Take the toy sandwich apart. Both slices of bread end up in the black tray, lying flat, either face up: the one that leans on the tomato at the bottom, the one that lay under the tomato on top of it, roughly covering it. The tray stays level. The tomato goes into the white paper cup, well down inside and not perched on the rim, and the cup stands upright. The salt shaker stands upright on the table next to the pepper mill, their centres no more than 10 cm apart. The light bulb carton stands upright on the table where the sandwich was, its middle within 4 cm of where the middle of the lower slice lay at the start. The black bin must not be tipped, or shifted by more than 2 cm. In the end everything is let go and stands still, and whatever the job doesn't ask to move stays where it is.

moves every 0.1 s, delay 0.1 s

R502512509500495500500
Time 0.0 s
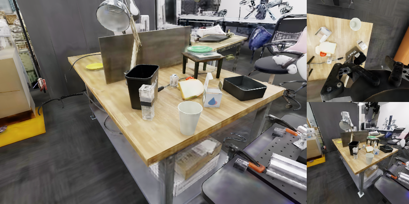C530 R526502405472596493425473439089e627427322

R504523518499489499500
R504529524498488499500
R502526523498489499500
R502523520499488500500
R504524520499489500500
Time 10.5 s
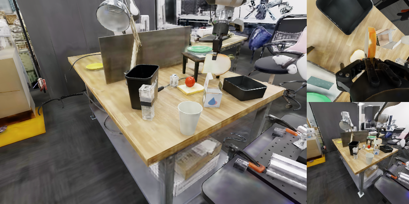C530 R579569473484594471451467419010e599451385

R524495499501516500491
R533496496501519501491
R532496494500518501491
R527499493500518501491
R525501492501519500491
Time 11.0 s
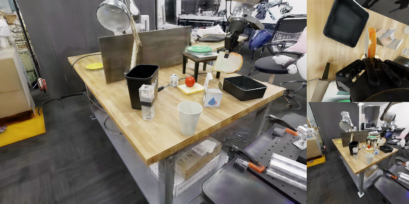C530 R595567472476594478429467438010e605446381

R524503490501518500491
R520503489501514501491
R513503493501511501491
R511503494500509500491
R508503494500507500491
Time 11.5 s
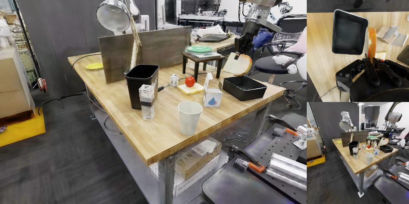C530 R606568468471595486415468459010e609442376

R506502495501506501491
R506502496501505501491
R506501496500504500491
R505502497500504500491
R505502497500504500491
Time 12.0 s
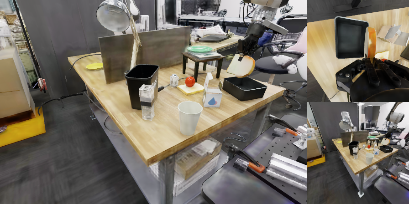C530 R610569465470595488411468467010e610440375

R504501496501504501491
R502500498
hold
hold
hold
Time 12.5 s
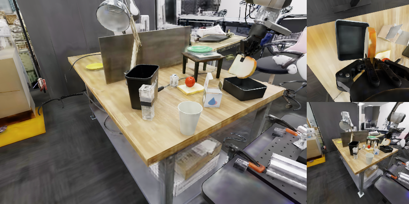C530 R611570464469595490410468471010e611440374

hold
hold
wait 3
R500509497500501501491
R500518494499502501491
R500526493500502501491
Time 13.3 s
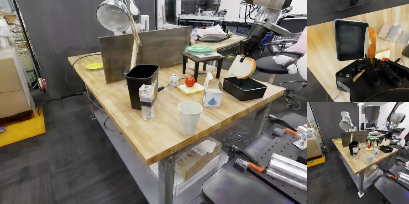C530 R611572464468594490410467472010e610440375

R499526496500502501491
R499525498
R500524500
R500517502
R499513502
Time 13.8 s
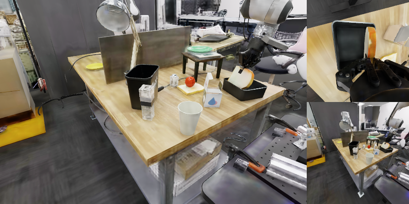C530 R611585462467594491410466474010e609445381

R499510501
R500512500
R500510501
R499507501
R499503501
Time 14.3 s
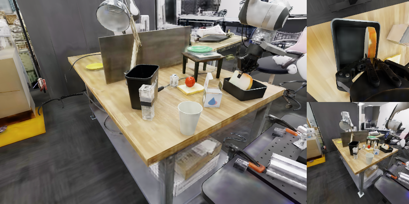C530 R611591462467594491410466474010e608448384

R499504501
R500506501
R500508500
R500506500
R500502501
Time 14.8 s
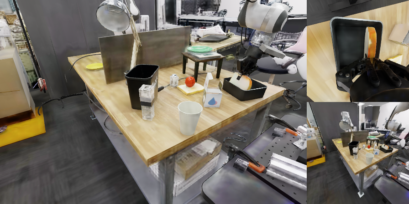C530 R611594462467594491410466474010e608449385

R500501501
hold
hold
R499501500500500501540
R499501500500500501540
R499501500500500500540
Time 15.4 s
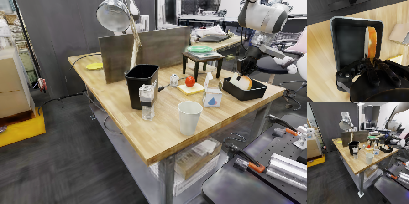C530 R611594462467594491410465474015e608449386

R500499500500500500540
R500499500500500500540
R500499499500500500540
R500499499500500500532
R500499499500500500523
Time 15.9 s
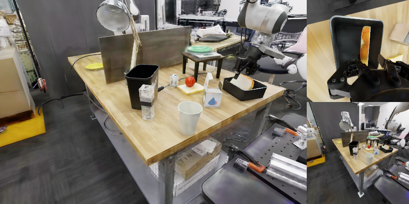C530 R611594462467594491410465474059e608450386

R500500499500500500515
R500500500500500500506
hold
hold
hold
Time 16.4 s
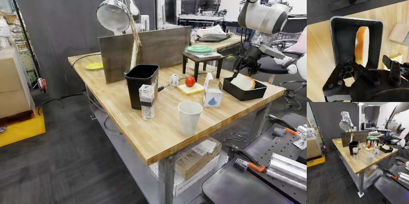C530 R611594462467594491410465474078e608450386

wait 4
R502504500500500499500
R504507501501500498500
R508512502502500494500
R509514502502500491500
R510516502503500487500
R512517503504500485500
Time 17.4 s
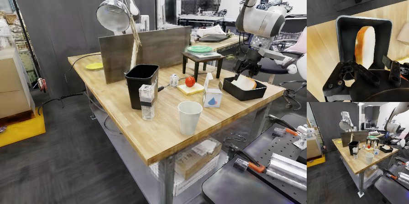C530 R614598463476597494407475473078e606451387

R506519501503500489500
R499519498501500493500
R501509500501500497500
R504500502
R503479501
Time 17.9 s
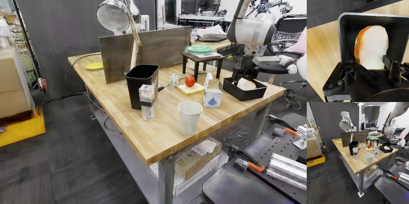C530 R616606464491600498404490472078e600454388

R502464499
R498454498
R498457497
R501462497
R501461497
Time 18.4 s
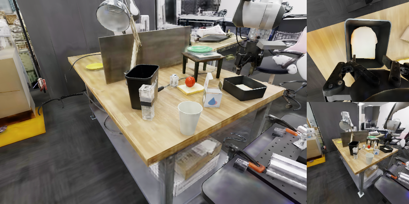C530 R617587464490599499405490472078e603445379

R500476497
R500493497
R501506498
R500504501
R498498501
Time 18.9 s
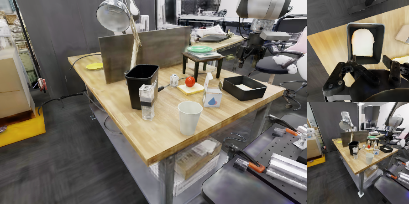C530 R617579464491600498405490472078e604440374

hold
hold
hold
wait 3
R485501504500500499494
R471503507500499499494
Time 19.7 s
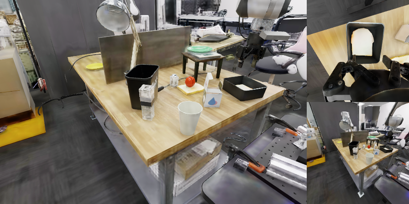C530 R616579464490599498405490472078e604440373

R462504510500499498495
R479504507
R482503507500499498500
R476502507
R464503509500499498500
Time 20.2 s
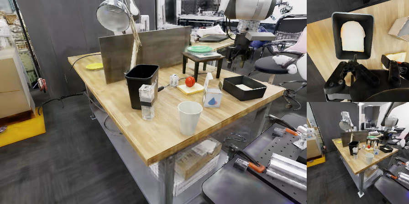C530 R602580467492600498405491470072e599442374

R477504506
R481503507501500498500
R477502508
R464503510501499498500
R476504507
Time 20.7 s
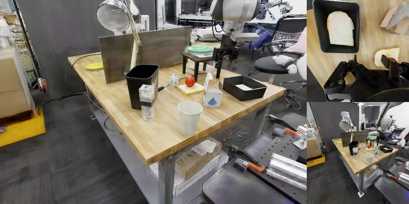C530 R587581470494600499405494469072e594445375

R481504507500499498500
R477502508
R463503510500499498500
R476504507
R480504507
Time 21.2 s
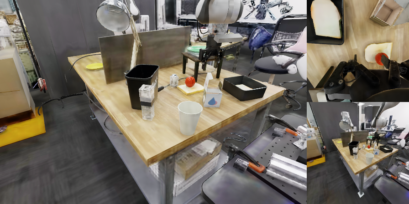C530 R571583473496600500406496467072e587449377

R477502508500500499500
R466502509500499498500
R475504506
R485503506
R488501506500500499500
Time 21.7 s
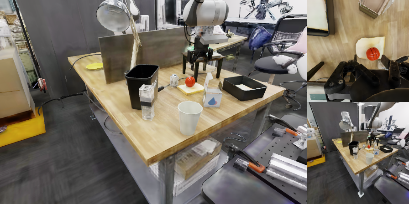C530 R559584476498600500406498466072e581453378

R483501505
R485503503
R491502503500499499500
R494501504
R493502503
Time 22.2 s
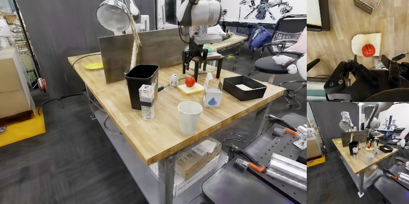C530 R553584478499600500406499465072e579456379

R492502503
R493502502
R493501502500500499500
R496501502
R498501501
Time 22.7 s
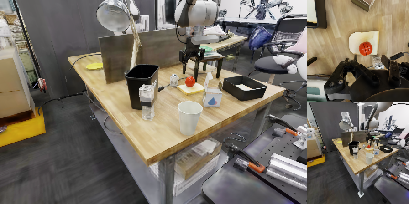C530 R549584479499600500407499464072e578457380

hold
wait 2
R501513501
R502523502
R500520503
R498514503
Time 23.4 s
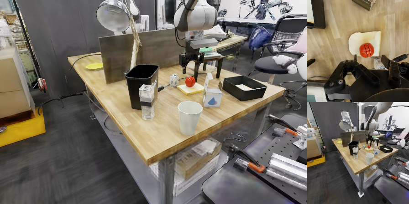C530 R550590479501600500406501465072e576460381

R498509501
R499514500
R500511502
R498507502
R498505501
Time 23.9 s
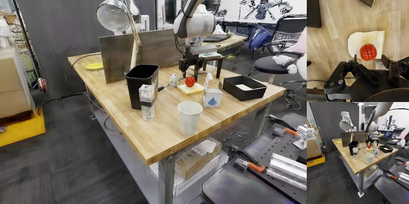C530 R550596479501600500406500465072e575464384

R499508500
R499509501
R498508502
R498508502
R499505501
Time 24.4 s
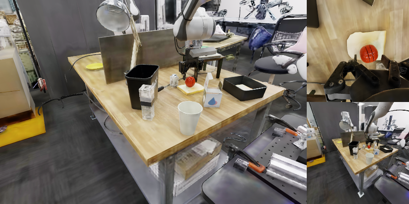C530 R550599479500600500406500465072e575465385

R499502501
hold
hold
hold
hold
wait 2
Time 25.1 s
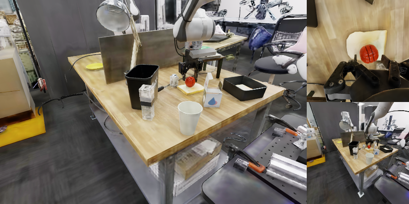C530 R549600479500600500406500465072e575466385

R500500500500500500460
R500500500500500500460
R500500500500500500460
R500500500500500500460
R500500500500500500460
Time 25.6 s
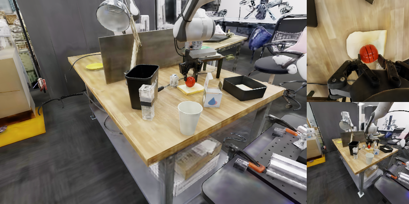C530 R549600479500600500406500465053e575466385

R500500500500500500460
R500500500500500500460
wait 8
R498479492
R497457484
R496458471
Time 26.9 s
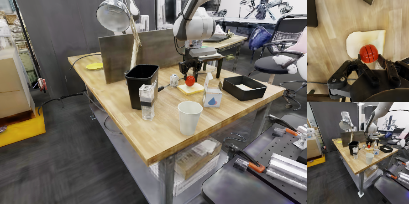C530 R548595478499600500407499464053e575463383

R496478465
R497497465
R498497479
R498488477
R498489473
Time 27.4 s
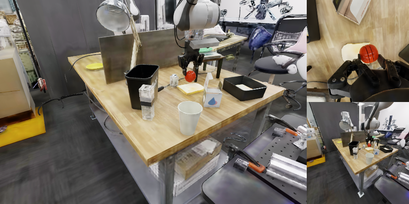C530 R545585464499600500407499464053e578450372

R495490463
R496492476
R499492478
R499491475
R494488464
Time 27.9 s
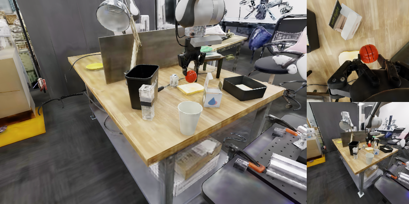C530 R543580450499600500407499464053e582443364

R496491474
R499494478
R498493474
R494490464
R497492475
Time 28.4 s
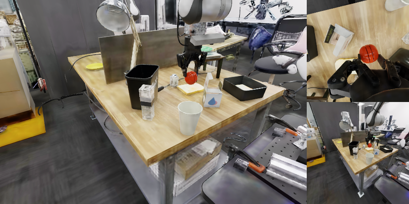C530 R540576434500600500407499464053e588436355

R500495479
R497495474
R493491462
R496493474
R499496479
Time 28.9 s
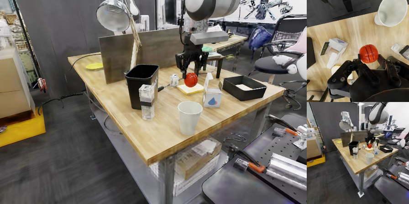C530 R537572419499600500407499464053e597431348

R496497474
R493495463
R496495474
R498498478
R496499473
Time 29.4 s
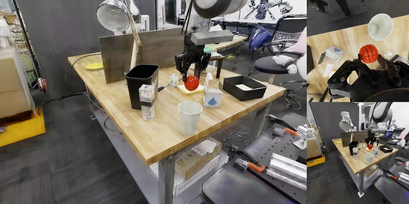C530 R535570406500600500407499464053e604429344

R493498464
R496497475
R499499482
R498501483
R497501481
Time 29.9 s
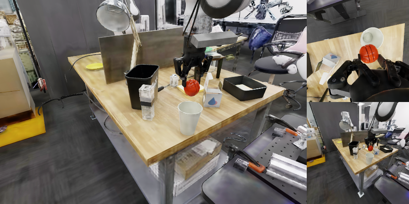C530 R533569393500600500407500464053e609428341

R498501486
R499501490
R499500491
R499500492
R500500493
